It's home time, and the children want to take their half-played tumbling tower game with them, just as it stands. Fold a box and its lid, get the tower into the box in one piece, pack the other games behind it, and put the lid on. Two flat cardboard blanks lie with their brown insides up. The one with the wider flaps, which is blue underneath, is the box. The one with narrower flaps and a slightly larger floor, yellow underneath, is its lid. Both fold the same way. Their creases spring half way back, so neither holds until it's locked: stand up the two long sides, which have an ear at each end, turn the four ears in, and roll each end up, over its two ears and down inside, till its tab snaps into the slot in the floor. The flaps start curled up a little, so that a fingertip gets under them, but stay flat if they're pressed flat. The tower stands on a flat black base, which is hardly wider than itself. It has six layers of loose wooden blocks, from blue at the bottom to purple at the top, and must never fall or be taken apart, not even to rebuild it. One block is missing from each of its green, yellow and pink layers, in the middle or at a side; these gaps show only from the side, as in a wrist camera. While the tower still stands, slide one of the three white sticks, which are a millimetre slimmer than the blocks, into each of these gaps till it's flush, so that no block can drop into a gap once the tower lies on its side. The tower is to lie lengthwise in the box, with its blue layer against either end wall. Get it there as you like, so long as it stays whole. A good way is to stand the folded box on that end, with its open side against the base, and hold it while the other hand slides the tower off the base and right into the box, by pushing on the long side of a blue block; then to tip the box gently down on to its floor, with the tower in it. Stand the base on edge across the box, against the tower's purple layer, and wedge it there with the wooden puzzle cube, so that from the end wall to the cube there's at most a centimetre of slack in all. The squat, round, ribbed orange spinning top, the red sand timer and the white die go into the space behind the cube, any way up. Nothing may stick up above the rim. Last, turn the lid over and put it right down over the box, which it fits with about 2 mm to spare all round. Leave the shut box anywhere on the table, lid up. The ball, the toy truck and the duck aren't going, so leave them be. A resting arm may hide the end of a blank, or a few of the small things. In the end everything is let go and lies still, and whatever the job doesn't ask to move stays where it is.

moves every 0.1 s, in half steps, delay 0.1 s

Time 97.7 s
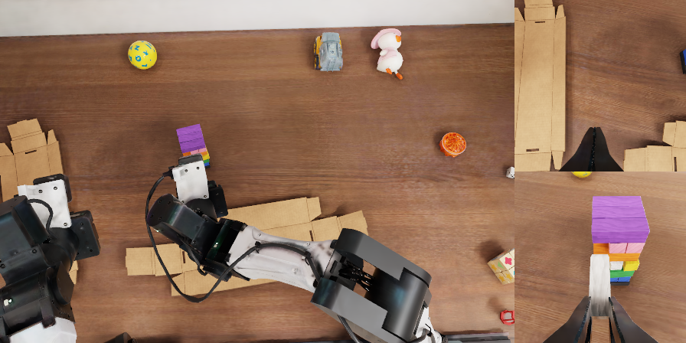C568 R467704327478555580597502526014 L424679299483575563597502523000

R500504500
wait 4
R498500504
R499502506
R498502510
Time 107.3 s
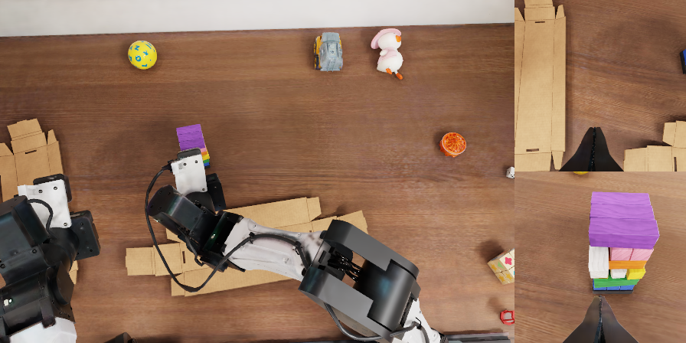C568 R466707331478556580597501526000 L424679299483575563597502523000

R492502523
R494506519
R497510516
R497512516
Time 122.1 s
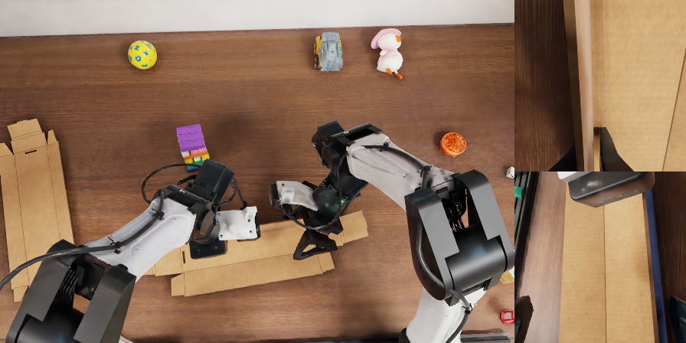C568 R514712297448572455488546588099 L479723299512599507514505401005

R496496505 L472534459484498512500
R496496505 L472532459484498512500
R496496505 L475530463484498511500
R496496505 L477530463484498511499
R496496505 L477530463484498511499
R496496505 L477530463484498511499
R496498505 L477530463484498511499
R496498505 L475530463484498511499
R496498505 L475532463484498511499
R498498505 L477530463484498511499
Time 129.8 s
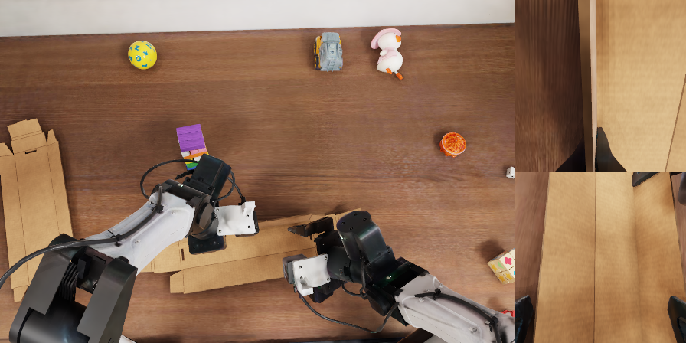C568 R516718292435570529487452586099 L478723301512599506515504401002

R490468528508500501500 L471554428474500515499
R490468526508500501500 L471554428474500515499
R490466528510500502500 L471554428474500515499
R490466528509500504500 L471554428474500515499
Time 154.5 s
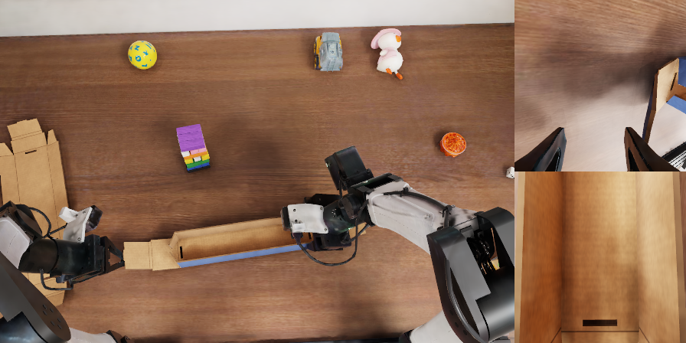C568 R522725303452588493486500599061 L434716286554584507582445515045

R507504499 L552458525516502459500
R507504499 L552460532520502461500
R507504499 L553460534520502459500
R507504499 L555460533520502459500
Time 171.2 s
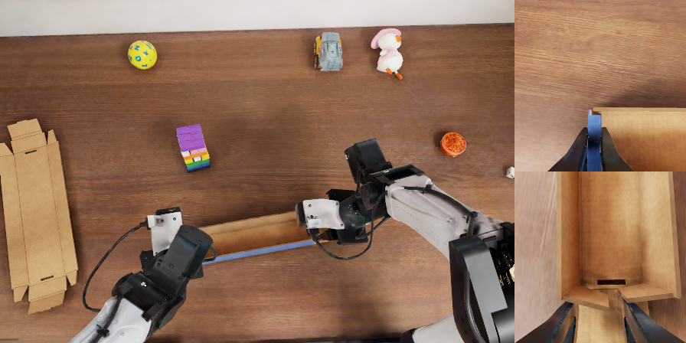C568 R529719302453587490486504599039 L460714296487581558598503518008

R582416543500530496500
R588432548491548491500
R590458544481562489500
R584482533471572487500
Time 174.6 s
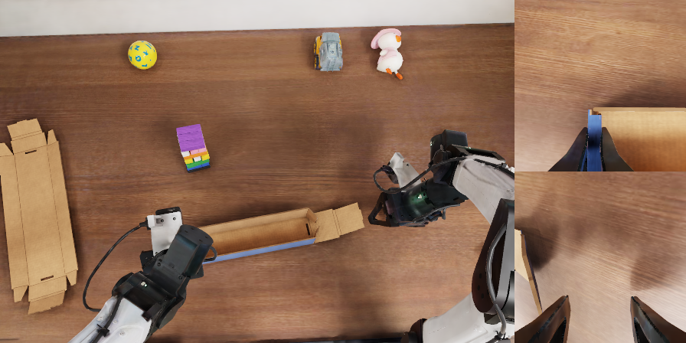C568 R560721308455589491588546512045 L460714296487581558598503518008

R446472494497500531500
R443462495496500540500
R440458493495498546500
R435458499499498548500
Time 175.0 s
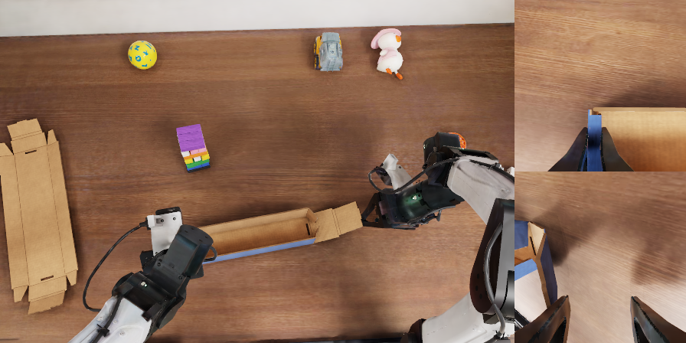C568 R553719306445583488582556509045 L460714296487581558598503518008

R432458505503496547500
R431456507503496547500
R429456503500496548500
R429460503503496543500
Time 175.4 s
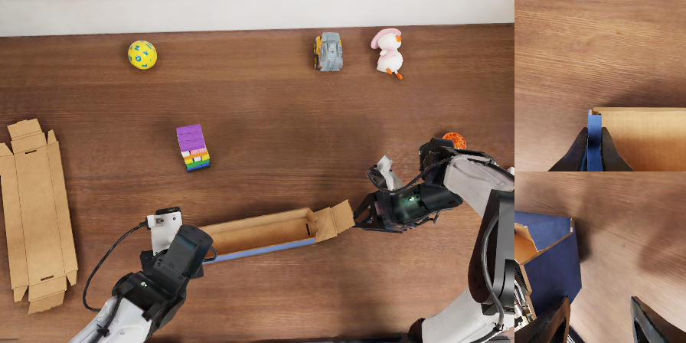C568 R546715304430569485569572506045 L460714296487581558598503518008

R430464504506498536500
R431468502506498531500
R432470496500500529500
R437474494498500523500
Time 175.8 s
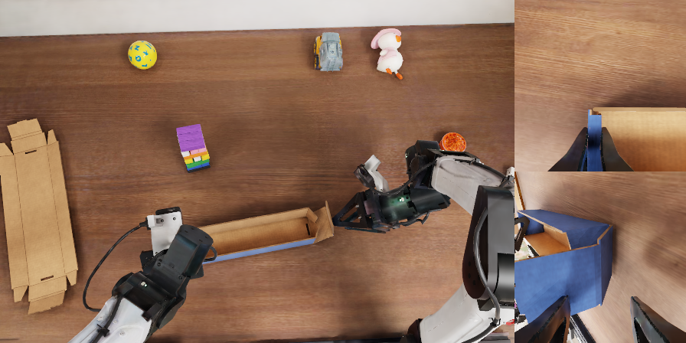C568 R537713304421559485559581508045 L460714296487581558598503518008

R440478493497500516500
R442480492499500513500
R443478490498500510500
R455476493502502496500
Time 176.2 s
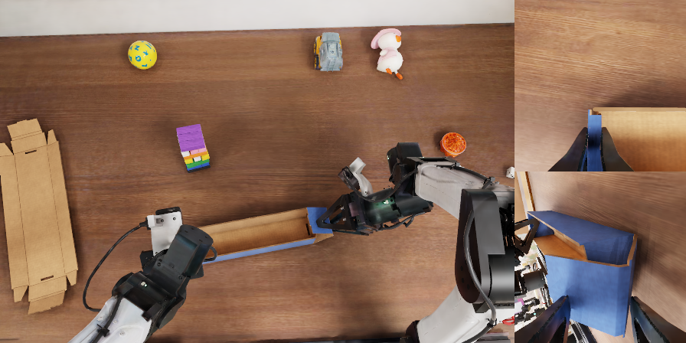C568 R529714303418555484555583508045 L460714296487581558598503518008

R466476494503502484500
R474478495503500473500
R480484496504500467500
R482490496505500465500
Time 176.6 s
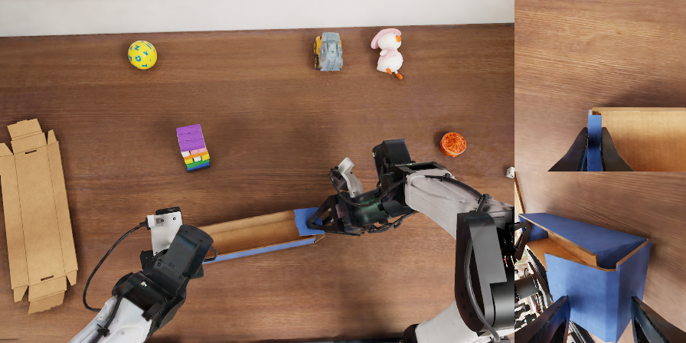C568 R525713302424564485563577509045 L460714296487581558598503518008

R484490502508502462500
R487490505511502461500
R489490510513502460500
R489488515514502458500
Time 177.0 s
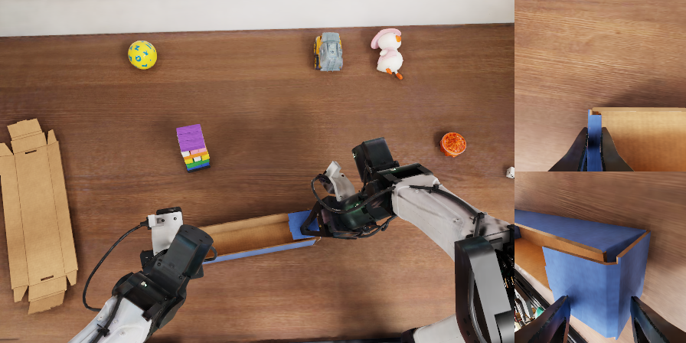C568 R524715300439578485577563510045 L460714296487581558598504517008

R490488517514502458500
R491486520517502457500
R492484518517502457500
R494488519517502457500
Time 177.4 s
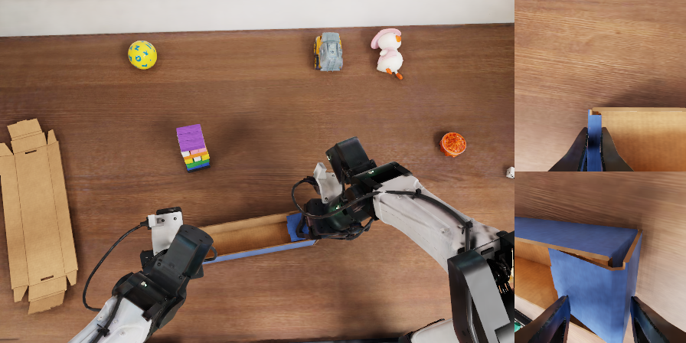C568 R523716300461591487591541513045 L460714296487581558598503517008

R493492521519502458500
R493494521516502468500
R494498519515502467500
R495500517513502462500
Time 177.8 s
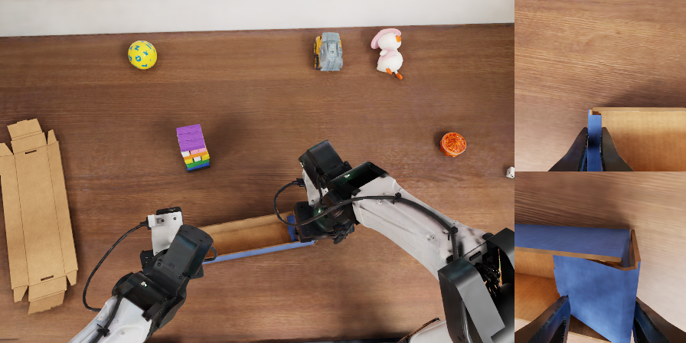C568 R523717300477597492596524514045 L460714296487581558598503517008

R493498516511502470500
R494494519513502482500
R495488517510502491500
R493486516509500495500
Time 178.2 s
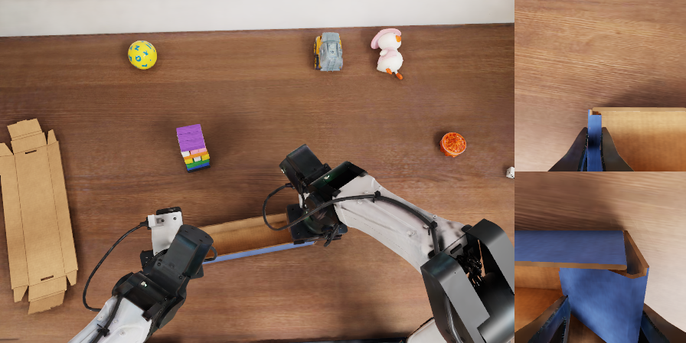C568 R524719300490599493598511514045 L460714296487581558598503517008

R491484516508498497500
R491484516508498497500
R492488512505498498500
R493494506
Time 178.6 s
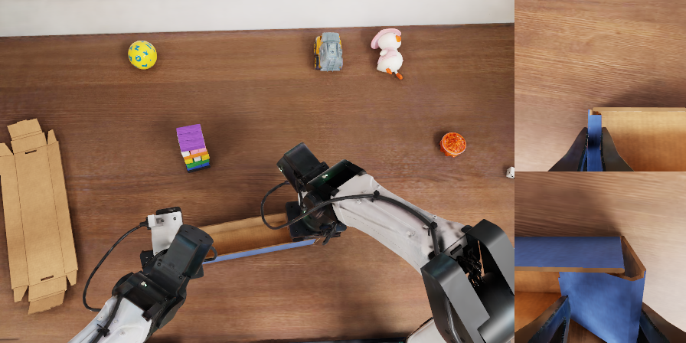C568 R524718302492600496599508514045 L460714296487581558598503518008

R492496503
R494496499
R496498500
R496498500
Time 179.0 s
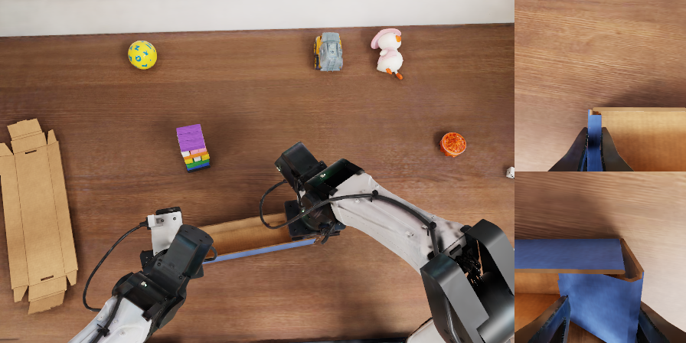C568 R523717303493600497599507514045 L460714296487581558598503518008

R496498498
R496498498
hold
R501510498501498498492
R503520499502498495492
R507526499502500490484
R508526497500500491484
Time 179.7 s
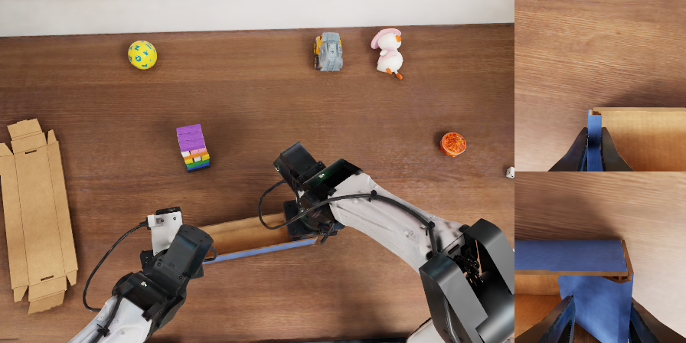C568 R524718303495600498599506515035 L460714296487581558598503518008

R512522497500500491484
R511516494499500493485
R510512493498500495487
R510512491498500495490
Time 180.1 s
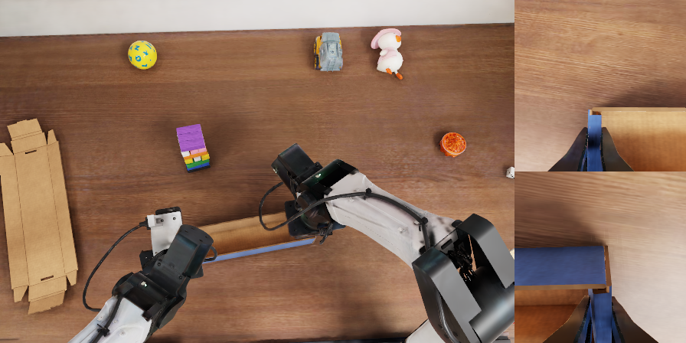C568 R526719304501600500599499515009 L460714296486580558598504518008

R512512492495500496493
R512512492495504496493
R512512492497504497495
R510512493496506498493
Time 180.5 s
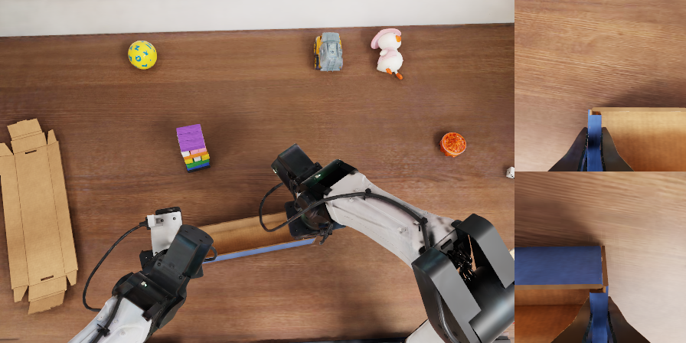C568 R526719304502600500599498517008 L460714296486580558598504518008

R510512491496506498493
R510512491495506498493
R510512491495506498493
R510512491496506498493
R510512491497506497493
R510510491497504497493
R509510491497504497493
R509510491496504498523
R509510491496504498523
R508510492496504498515
L496498500
L494500499
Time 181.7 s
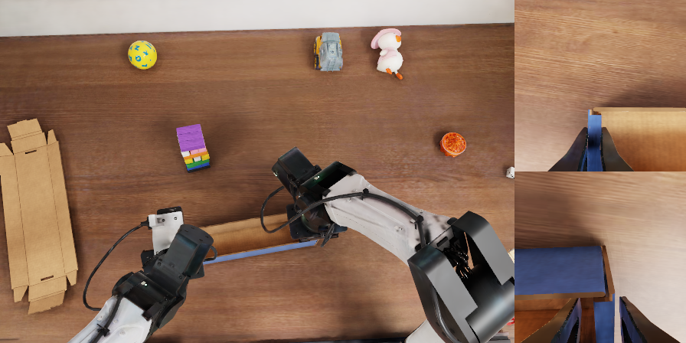C568 R527721303503600498599497513030 L461714296488581558599502517008

L494498499
L494500499
L496500500
L494500499
L494500499
L496500500
L496500500
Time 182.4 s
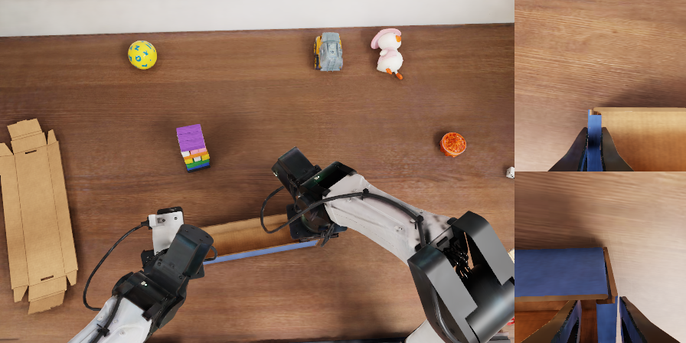C568 R527721303503600498599497514030 L461714296489581558599502517008

L496500500
L496500500
L496500500
L496500500
L496500500
L496500500
L496500500
L496500500
L496500500
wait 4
R500472500500500500538
R500446500500500500538
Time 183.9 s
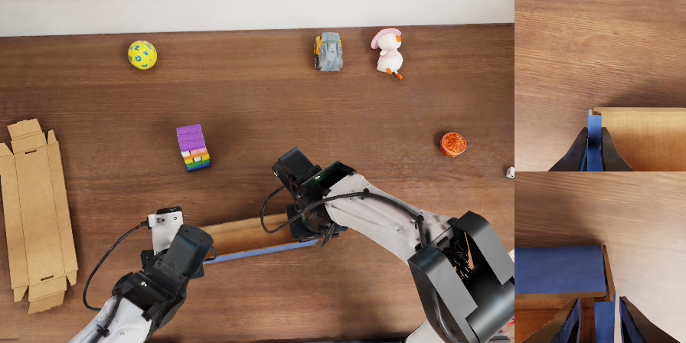C568 R528721303503600498599497514040 L461714296488581558599502517008

R508406508504500502518 L493498501502496501493
R511378520506500505500 L488496503504492502493
R551400533508498506500 L492472503502492510493
R589434542508498506500 L499452502501494518493
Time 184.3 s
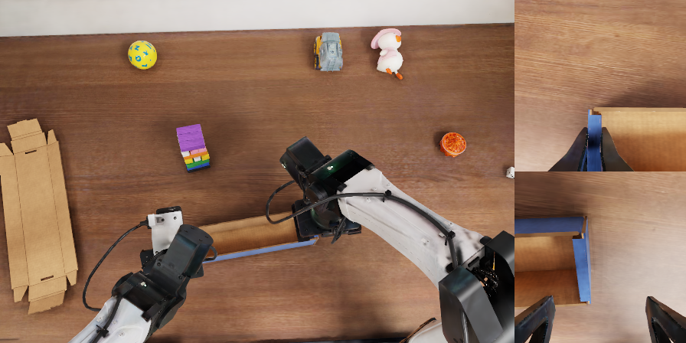C568 R532708301504600496599496513067 L460714296486580558598504518008

R568470550503478512500 L509418510504498526493
R526486555500458520500 L511400516505502533493
R469494561498440530500 L504390521503506538493
R436500570498432534500 L499384528502510545493
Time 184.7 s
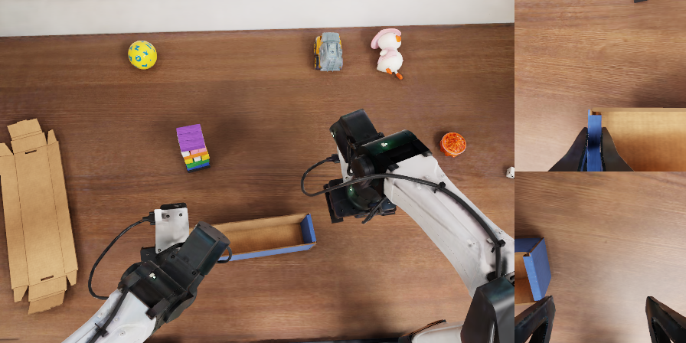C568 R543702309498600498598503518067 L460703294474579555597521515008

R418506571502428540500 L485382539500514548493
R411506572505428544500 L474380550499518552493
R410504569508430545500 L460388555499520552493
R408506569510430546500 L452396560498520549493
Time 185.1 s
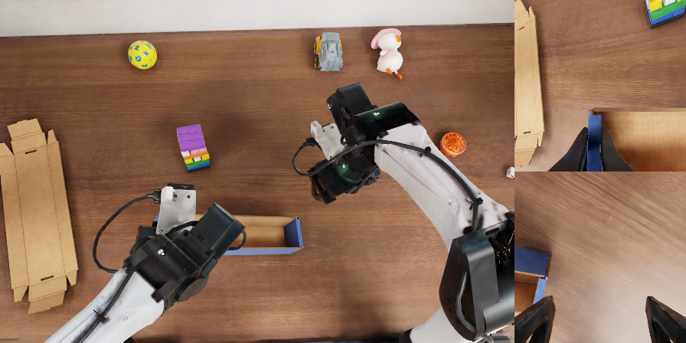C568 R532703320480598495585520549067 L457686298458572555589545508008

R410508565513432545500 L446410557497518547493
R410510565516434547500 L447418555495520546493
R411510563520434548500 L450426554494520543493
R411510561521436551500 L452426553495520541493
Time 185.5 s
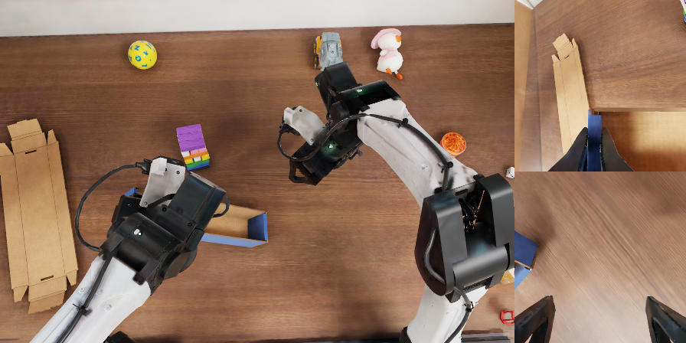C568 R519705331462592492559531574067 L447673306447562558577564501008

R413512558526438551500 L454430550496520540493
R415514554527440552500 L456432546496520538493
R417516549530442551500 L457432542496520538493
R416518546532442551500 L457432538496520538493
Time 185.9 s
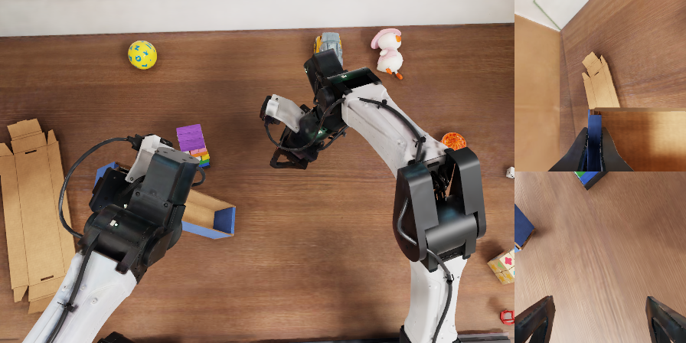C568 R507707341444582490528530591067 L440665314441552562563577495008

R417522540534444552500 L460440535496520538493
R417524535534446552500 L462450531496522540493
R410532526534450552500 L465464528493522541493
R402540520536452551500 L466476527489522543493
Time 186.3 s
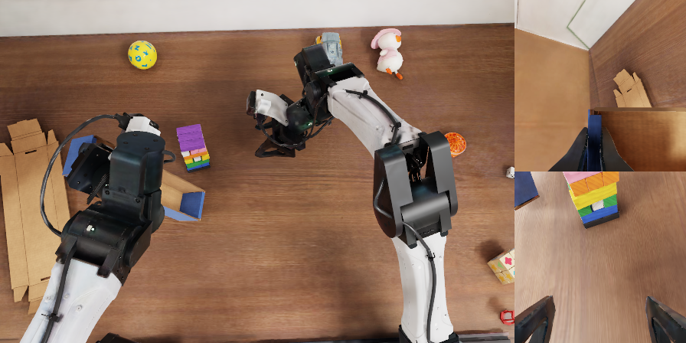C568 R496711349429569488498515599067 L433655320438538569549587496008

R395546495523464537500 L472480529492522542493
R390550471507476523500 L475482531493522541493
R403540463497486512500 L481486533493520541493
R422538463489492506500 L484488537494518539493
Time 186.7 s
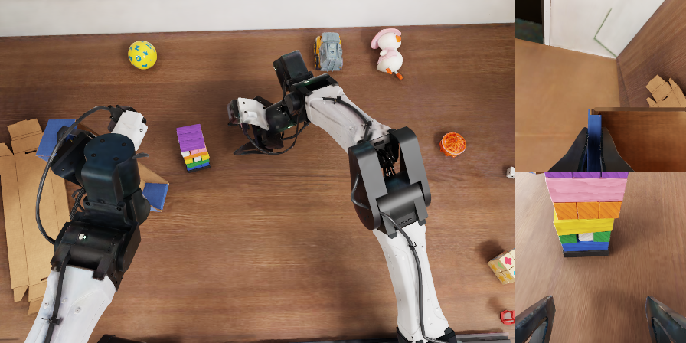C568 R482717352420559487480495598067 L427650325436522573530595498008

R454538471484496502500 L497496547494516539493
R475536478485500500500 L507504558492514538493
R483528484487500501500 L518516567488510536493
R486526483489498500500 L519518570489506535493
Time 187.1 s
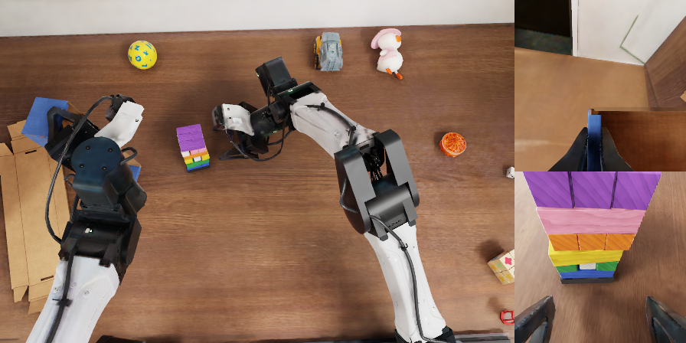C568 R476718350419557486479495598067 L425646331435506576512599503008

R487528479487496499500 L542516582494506528493
R487526479489496500500 L564514592499504522493
R487524481489496500500 L583504585498506514493
R490512487493498501500 L586486569501506507493
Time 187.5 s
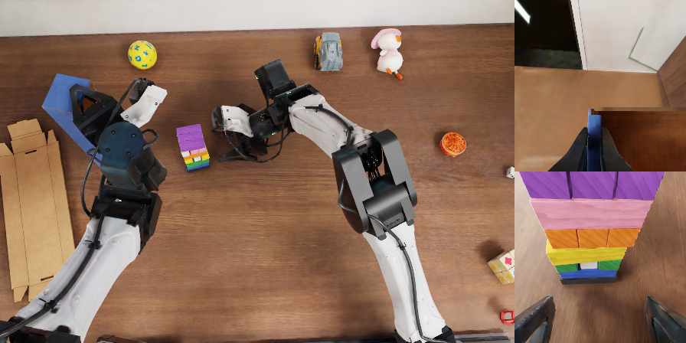C568 R475720349419557484479498598067 L431650344436499577499600501008

R494502495 L573480543505506502493
R497496501 L564484528507506499493
R498496504 L539492520505504498493
R500496504 L525488518505504498493
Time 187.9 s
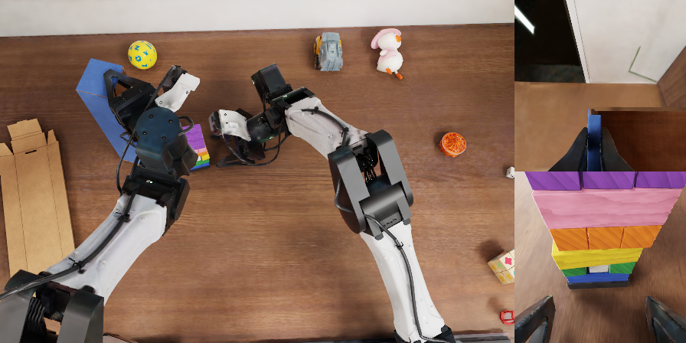C568 R474722347419556481478501598067 L443651350438498578496600499008

R500498504 L515484515507504499493
R498498504 L515482515508504497493
R500498504 L515484515505506498493
R500498504 L516486518505506498493
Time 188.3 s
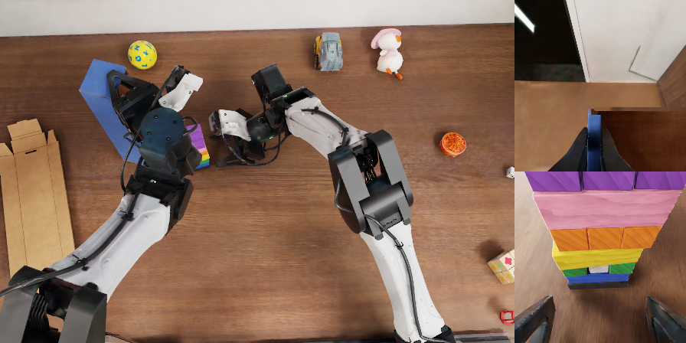C568 R474722347419556481478501598067 L442651350437497578496600500008

L515490515505506498493
R498498504 L510496511
L506496505
L505494504
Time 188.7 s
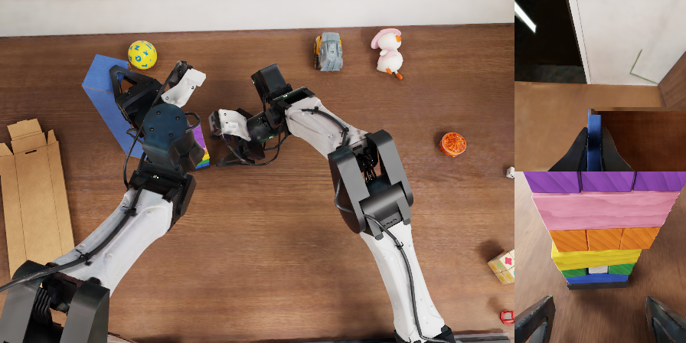C568 R474722347419556482478501598067 L444650351437497578496600502008

L503496503
L504496502
hold
hold
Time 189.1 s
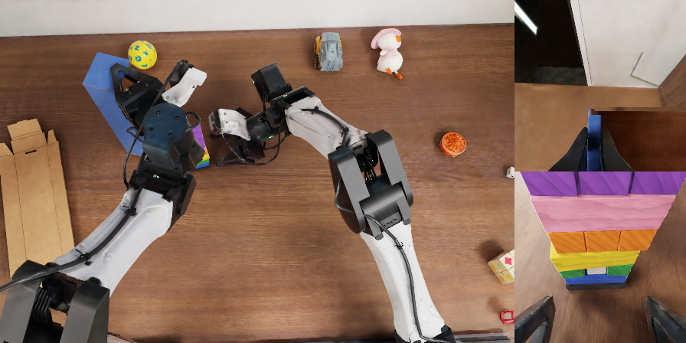C568 R474721347419556482478500598067 L444649352438496579497600502008

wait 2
R496502498501498498500
R491504496501496498500
R487506494499494497500
R483508488499492497500
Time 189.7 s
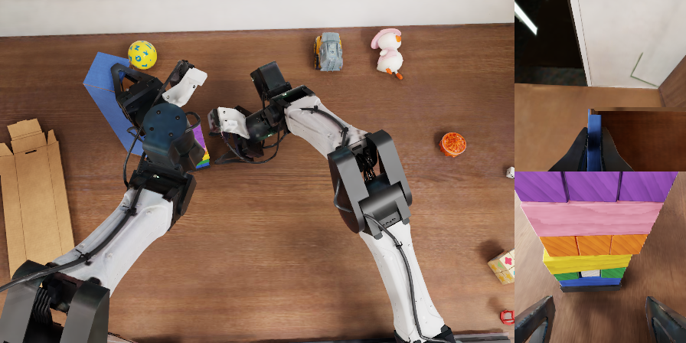C568 R473721348419556482478500598067 L444649352439496579497600502008

R482508487500492500500
R482508487500490500500
R485506489500492500500
R487506490
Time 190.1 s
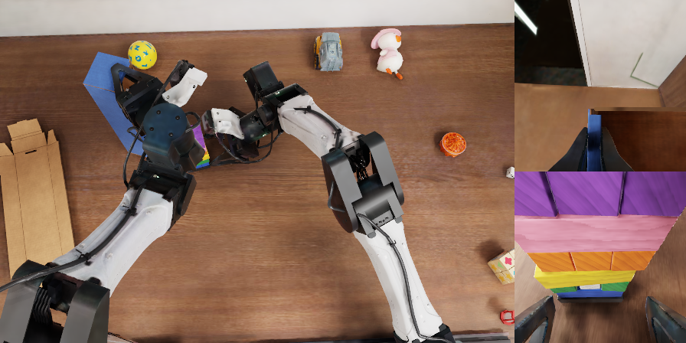C568 R471722348420556479475501597067 L444649352439496579497600503008

R488504488
R488504488
R489504491
R492504492
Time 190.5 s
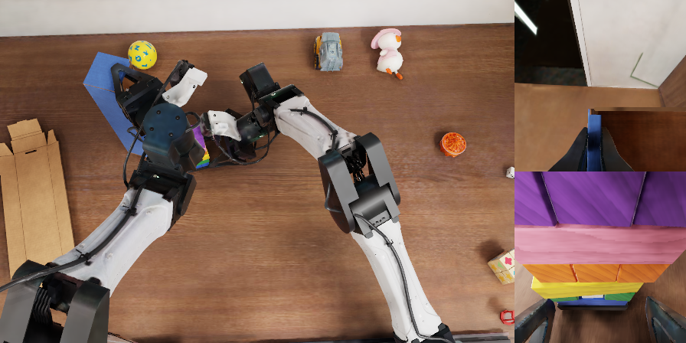C568 R469723347420556478474501596067 L444649352439496579497600503008

R495502496
R495500496
R496500494
R496502494
R498502495
R500500496
R499502497
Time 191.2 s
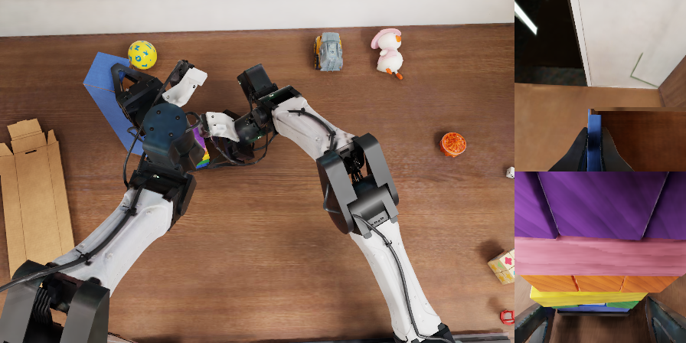C568 R468723346420556478473500596067 L444649352439496579497600503008

R501502498500500500495
R501502498500500500495
R502502496500500500495
R502502496498500499495
R502502495498500499495
